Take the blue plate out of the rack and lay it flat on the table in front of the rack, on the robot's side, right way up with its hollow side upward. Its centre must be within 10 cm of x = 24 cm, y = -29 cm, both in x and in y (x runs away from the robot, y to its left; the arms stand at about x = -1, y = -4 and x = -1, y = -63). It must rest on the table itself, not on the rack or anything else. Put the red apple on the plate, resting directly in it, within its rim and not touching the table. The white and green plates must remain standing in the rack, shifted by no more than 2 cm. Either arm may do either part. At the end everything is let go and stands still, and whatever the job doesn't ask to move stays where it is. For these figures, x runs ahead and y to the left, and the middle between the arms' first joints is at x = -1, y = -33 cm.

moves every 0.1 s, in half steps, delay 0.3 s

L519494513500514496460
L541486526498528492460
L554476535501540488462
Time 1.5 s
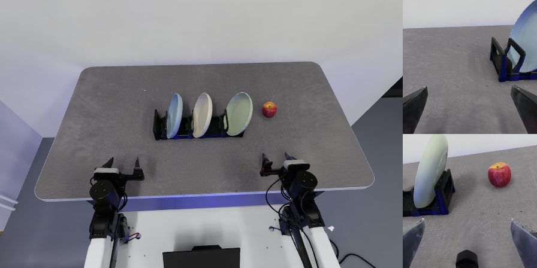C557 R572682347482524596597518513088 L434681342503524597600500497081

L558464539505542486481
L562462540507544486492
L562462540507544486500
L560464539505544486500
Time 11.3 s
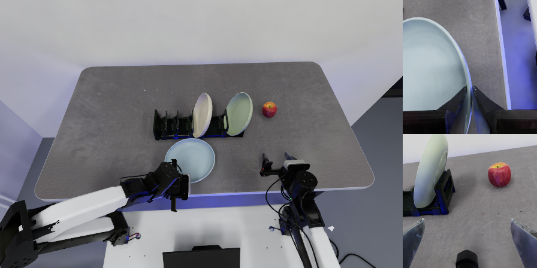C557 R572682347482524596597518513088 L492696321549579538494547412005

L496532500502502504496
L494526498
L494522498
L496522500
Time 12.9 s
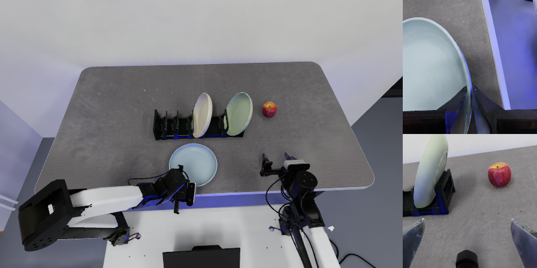C557 R572682347482524596597518513088 L493707322547579539489549414005

L492508498
L496506498
L496504498
L498502498
hold
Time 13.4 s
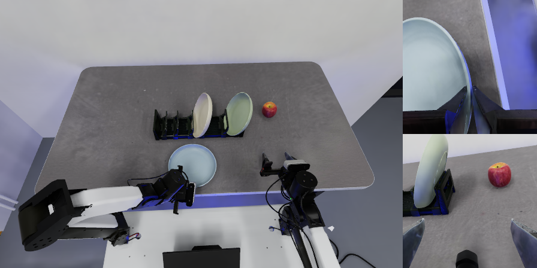C557 R572682347482524596597518513088 L492707322546580540489549414005

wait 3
L498502498498500500520
L498502498498500500520
L500500500498500500513
hold
hold
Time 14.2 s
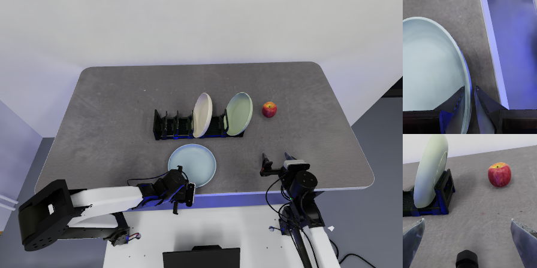C557 R572682347482524596597518513088 L492708322545580539489549413022

hold
hold
L487472487
L471448474
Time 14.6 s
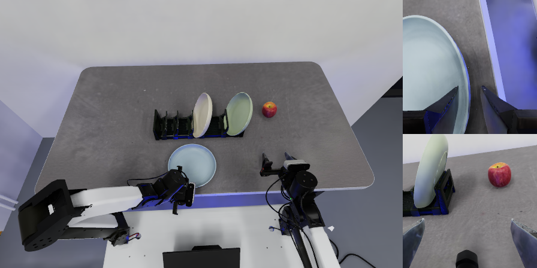C557 R572682347482524596597518513088 L491707321545580539489548413023

L454428501500486500500
L438422534500474504500
L435416556500466504500
L434420560498466506500
L436422564498466504500
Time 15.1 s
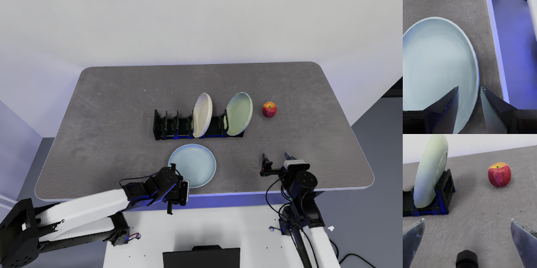C557 R572682347482524596597518513088 L485694323544578543497550413023

L440420565498466504500
L447428559498470504500
L451434553498472502500
L470464528498484502500
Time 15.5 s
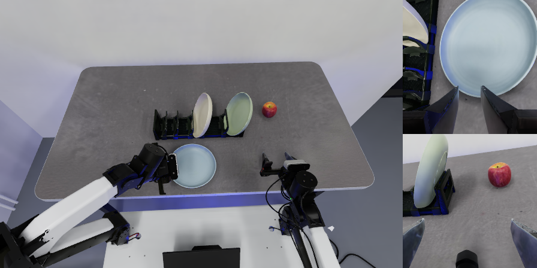C557 R572682347482524596597518513088 L472675339530579553521549415023

L490488507
L498502498
hold
hold
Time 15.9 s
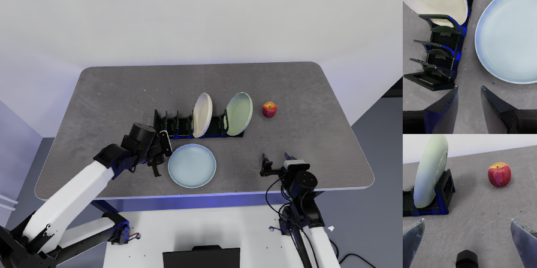C557 R572682347482524596597518513088 L468669344524580555528548417023

hold
R506500526490500497500
R513498555480500493500
R514482571482498493500
R512474577486498491500
R514484575482498491500
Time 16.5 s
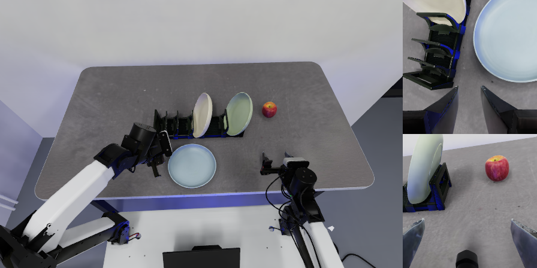C557 R574685351484535592598518510088 L468669344524580555528548417023

R516490573480500491500
R516492573478500491500
R516498571475500491500
R518502569473500490500
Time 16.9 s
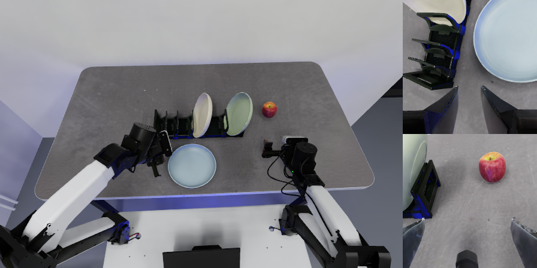C557 R577681365486547587599514508088 L468669344524580555528548417023

R520504565473500490500
R520506565473502490500
R520506565471502490500
R520508565471502490500
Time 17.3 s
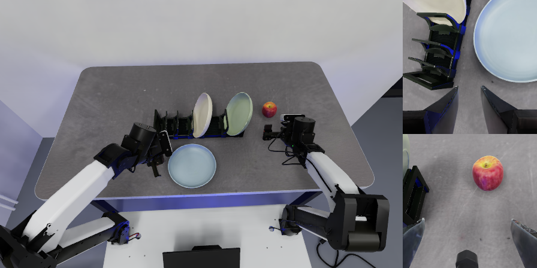C557 R579680380488562578599510507088 L468669344524580555528548417023

R518510563471500490500
R514510535480500493500
R512516527482500493500
R512516535482502495500
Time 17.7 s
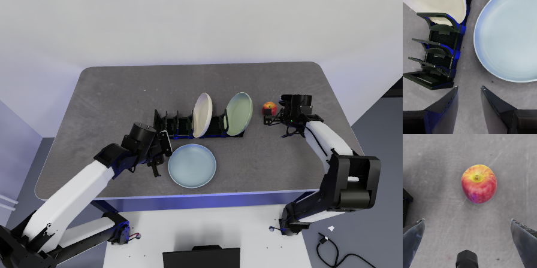C557 R582680395493575566600505506088 L468669344524580555528548417023

R510514529486502495500
R507518518490500497500
R505520520490500497500
R503516514492500498500
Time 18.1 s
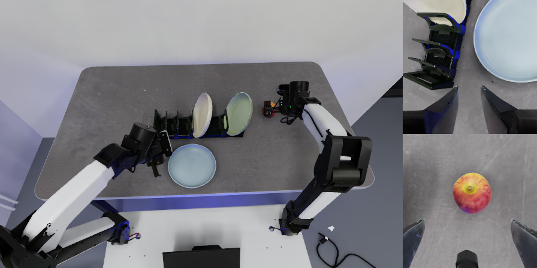C557 R584681401495580560600503505088 L468669344524580555528548417023

R503518510
R503518512
R503520514
R501512510
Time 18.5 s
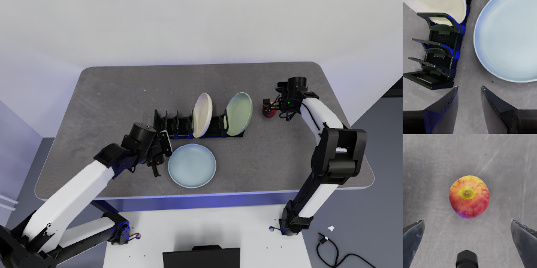C557 R584683404495582557600502505088 L468669344524580555528548417023

R501510512
R501514512
R501518514498500498500
R501516512
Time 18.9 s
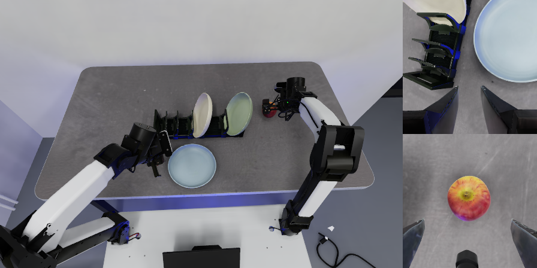C557 R584685405495582556600502505088 L468669344524580555528548417023

R502512508
R502508504
R502506504
R502506504
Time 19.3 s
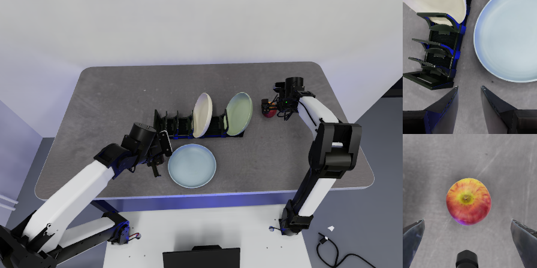C557 R584686406496583556600502505088 L468669344524580555528548417023

R502506504
R502506502
R502506502
hold
hold
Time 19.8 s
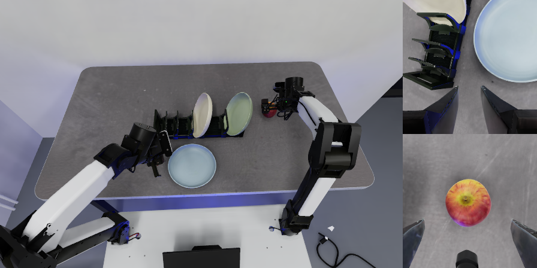C557 R585687407496583556600501505088 L468669344524580555528548417023

hold
hold
R500514508
R499526516
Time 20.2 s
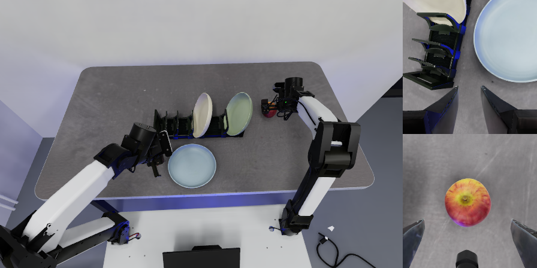C557 R585687407496583556600501505088 L468669344524580555528548417023

R499540524
R496540528
R497526522
R497518516
R499518516
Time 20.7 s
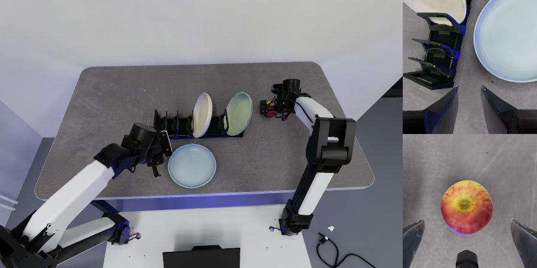C557 R585695411496583555600501505088 L468669344524580555528548417023

R499516510
R497514510
R497512512
R497516510
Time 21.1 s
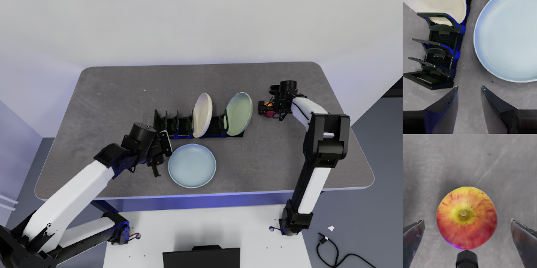C557 R584698413496583555600501506088 L468669344524580555528548417023

R498510504
R500508506
R500510508
R498514508
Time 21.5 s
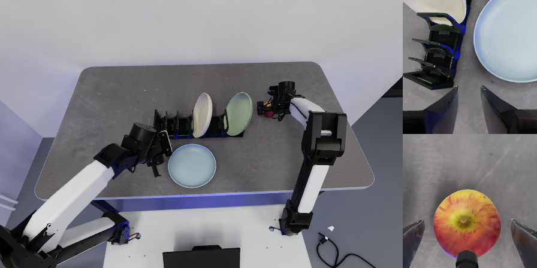C557 R584700415496583556600501506088 L468669344524580555528548417023

R498512508
R498508506500502502460
R498504502500502502460
R498502500498502502471
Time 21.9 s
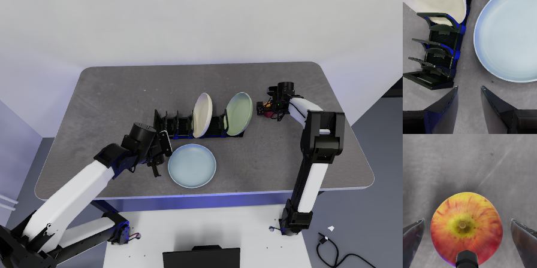C557 R584702417496583556600501506088 L468669344524580555528548417023

R498502500498500500480
R498502498498500500481
R498502496498500500481
hold
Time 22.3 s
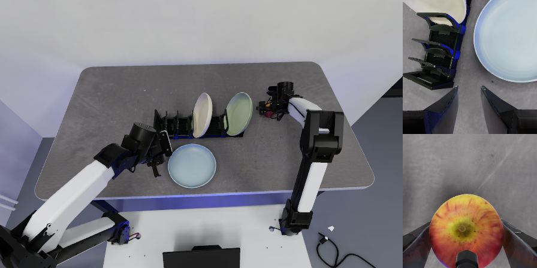C557 R584702417496583556600501505064 L468669344524580555528548417023

hold
hold
hold
hold
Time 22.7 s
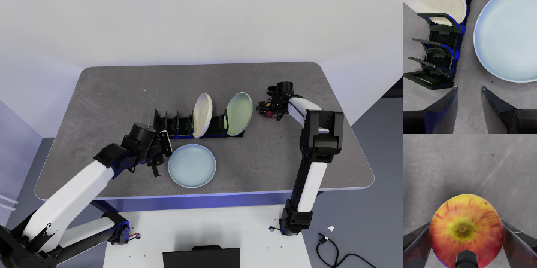C557 R584702417496583555600501506064 L468669344524580555528548417023

R500464500
R500428500
R500400502
R500394500
R500442494
R500482494
R500504496
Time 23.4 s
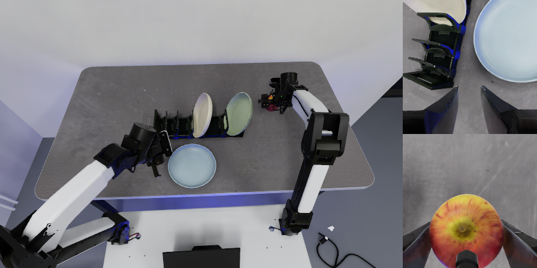C557 R584685418497583556600501505064 L468669344524580555528548417023

hold
hold
hold
hold
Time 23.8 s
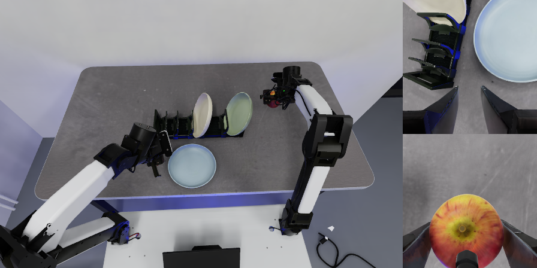C557 R584684417496584555600501505064 L468669344524580555528548417023

R496498474502496502490
R491496445502490504490
R486492431502486506490
R484488433504484506490
R482492431504484504490
R480494431504484504490
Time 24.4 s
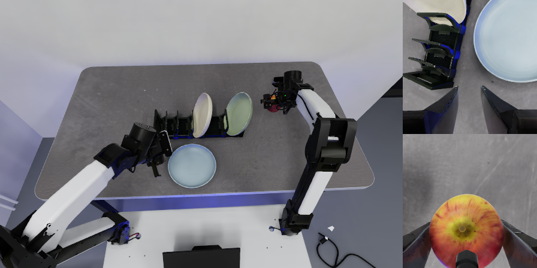C557 R583684408493584554600503509064 L468669344524580555528548417023

R478494433504484504490
R476494433502484504490
R472494432502484504490
R468496430502484504490
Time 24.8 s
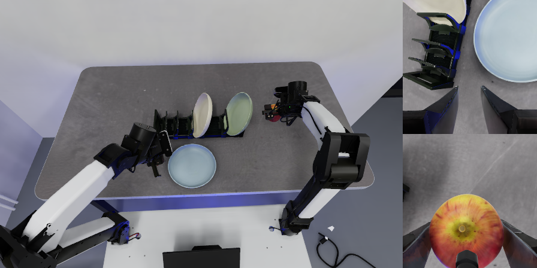C557 R579684392485583553598506518064 L468669344524580555528548417023

R462500432502484504490
R460500434502486502490
R454500437502486502490
R453502439500488502490
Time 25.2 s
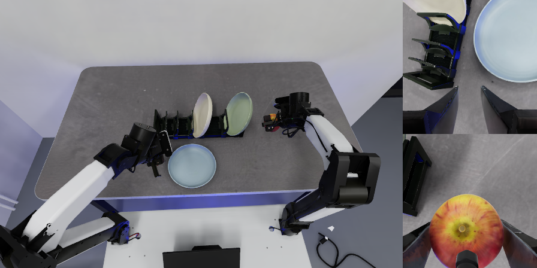C557 R575683380480583553596507526064 L468669344524580555528548417023

R451504443500490500490
R449506445500492500490
R445504449500492500490
R443504453502492498490
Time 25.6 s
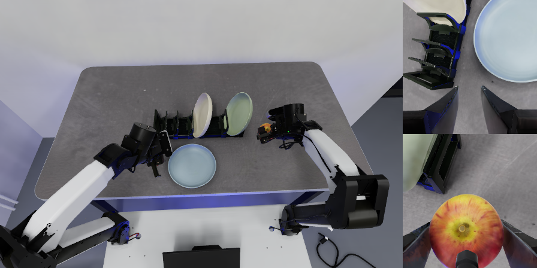C557 R564684367475582551593507536064 L468669344524580555528548417023

R440504459502494498490
R440502464500494500490
R437500472502494500490
R435502474502494500490
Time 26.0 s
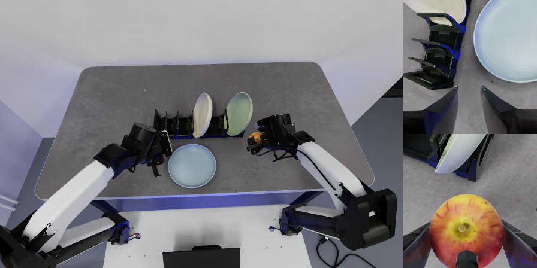C557 R554685359472583549591506542064 L468669344524580555528548417023

R433502478502496500490
R433502482502496500490
R431498486504496500490
R431496488504496500490
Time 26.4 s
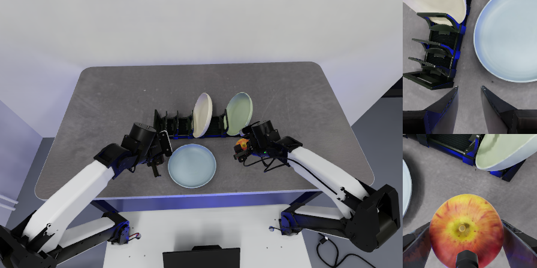C557 R540686353470583547588505548064 L468669344524580555528548417023

R431498488504496500490
R430498490504496500490
R430498490504496500490
R430498492504496500490
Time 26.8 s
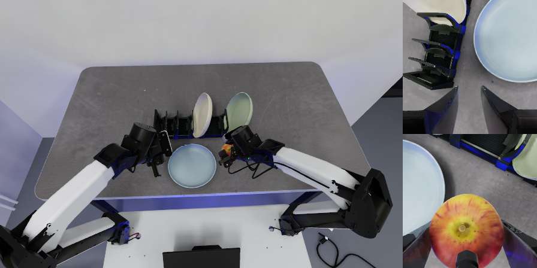C557 R526687349469583546585503552064 L468669344524580555528548417023

R428500494502496500490
R428500494502496500490
R430506494504496500490
R432512494504496500490
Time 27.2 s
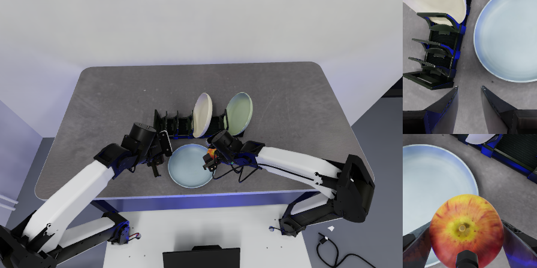C557 R510689347468584544582501557064 L468669344524580555528548417023

R460506498
R470510500502498502490
R470518502
R474518501
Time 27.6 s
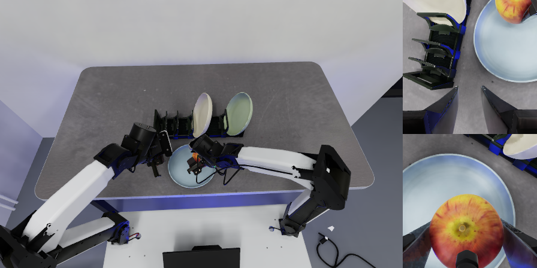C557 R499691345466584543580501560064 L468669344524580555528548417023

R482514501502500500490
R486514503
R490510501
R494510504
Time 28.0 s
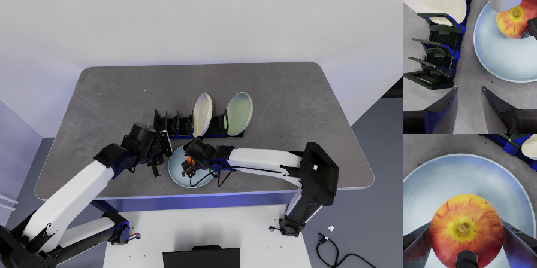C557 R495695345466584543579501561064 L468669344524580555528548417023

R496512504
R498514502
R500508502
R500508502
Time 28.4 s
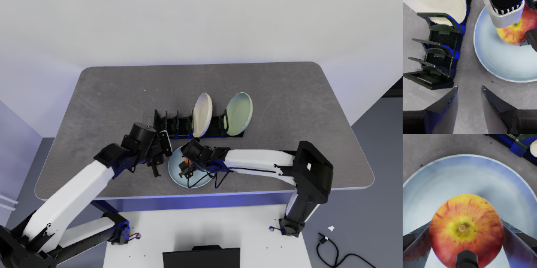C557 R493698345466584543579501562064 L468669344524580555528548417023

R502512502
R502516502
R502512502
R502506502
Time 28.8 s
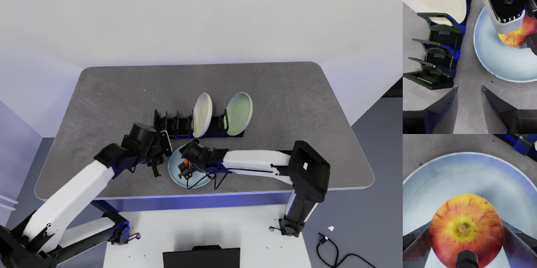C557 R493700344466584543579501562064 L468669344524580555528548417023

hold
hold
hold
hold
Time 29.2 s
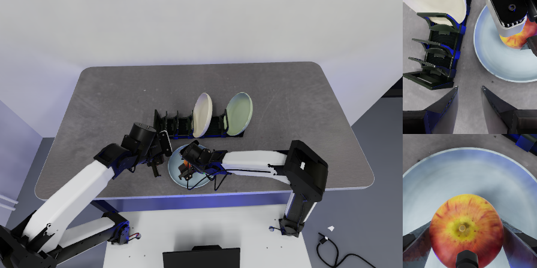C557 R493701345466583543579501562064 L468669344524580555528548417023

hold
R502500500502500500525
R502500500500500500525
R502500500500498500518
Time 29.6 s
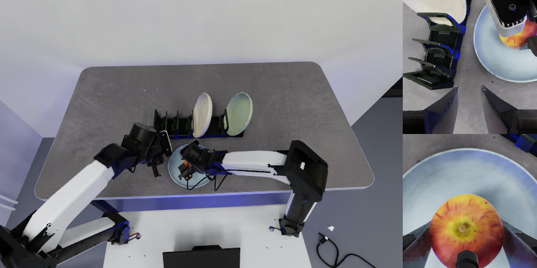C557 R493701345466583544579501561064 L468669344524580555528548417023

hold
hold
hold
hold
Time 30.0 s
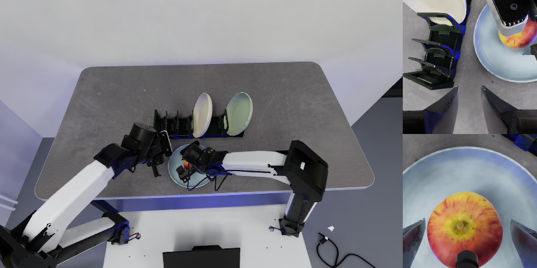C557 R493702345466583544579500561087 L468669344524580555528548417023

R509466486
R520432473
R524400467
R526392467
R528398474
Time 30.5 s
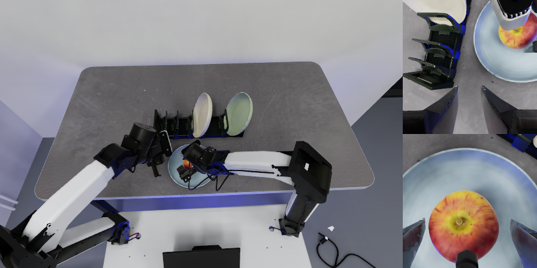C557 R495695343464582544578501562087 L468669344524580555528548417023

R525410477498504494500
R519452489498504494500
R512486495
R508504498
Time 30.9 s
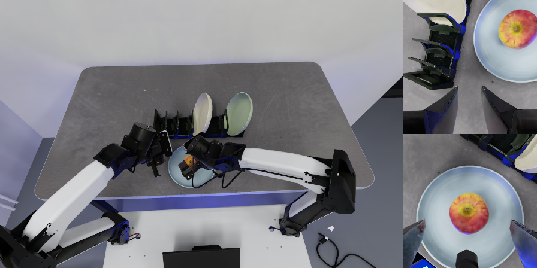C557 R498674338463582544578502563087 L468669344524580555528548417023

hold
hold
hold
hold
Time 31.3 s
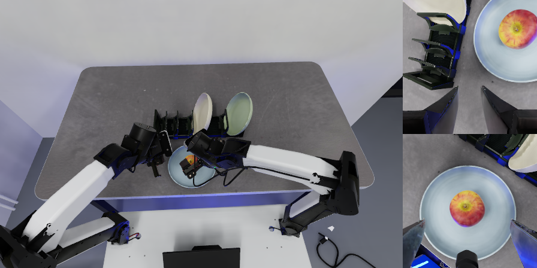C557 R499672337465583543578501562087 L468669344524580555528548417023

hold
hold
hold
hold
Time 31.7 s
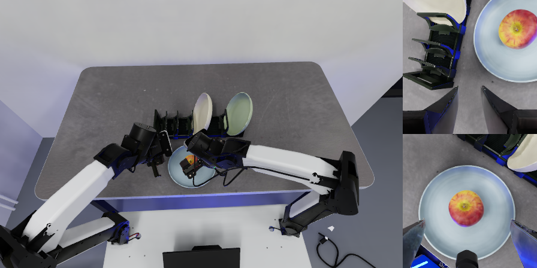C557 R499672337466583544579500561087 L468669344524580555528548417023

hold
hold
hold
hold
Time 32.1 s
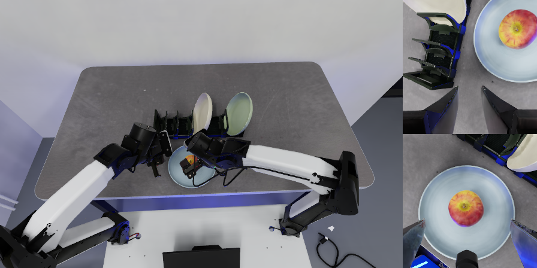C557 R499672337466583544579500561087 L468669344524580555528548417023

hold
hold
hold
hold
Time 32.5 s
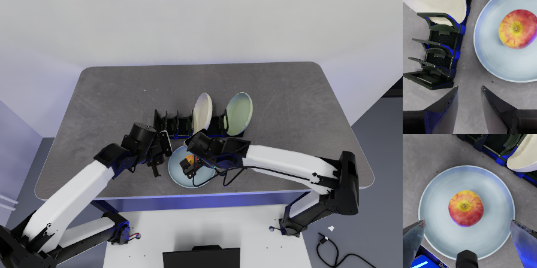C557 R499672337466583544579500561087 L468669344524580555528548417023

done
